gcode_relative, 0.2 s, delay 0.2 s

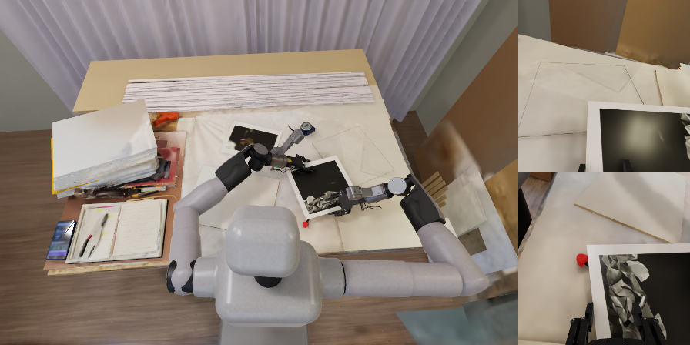R 311 -254 66, 0 78 -63, 97 14 17, 47. L 502 -189 63, 17 -85 -50, -95 -28 16, 48. Camera -149 19 1083, 52 1 -86, 1 -100 -1

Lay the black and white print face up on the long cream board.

T1 G91 G1 X-7.4 Y-8.8 Z0.2 A-0.1 B0.1 C-0.5 S46.6
T2 G91 G1 X-7.8 Y-9.2 Z0.5 A0.0 B0.0 C0.0 S46.9
